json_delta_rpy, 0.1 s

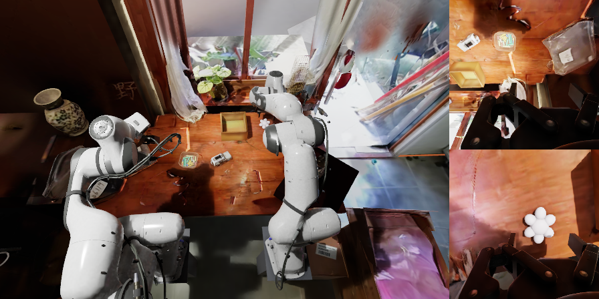R 726 -267 67, -2 0 -100, 26 97 -1, 89. L 347 333 392, 45 -1 -89, 2 100 0, 89. Camera -198 0 1203, 52 0 -85, -2 -100 -1

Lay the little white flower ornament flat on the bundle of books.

{"right": {"position": {"x": -0.4, "y": 0.4, "z": -8.0}}}
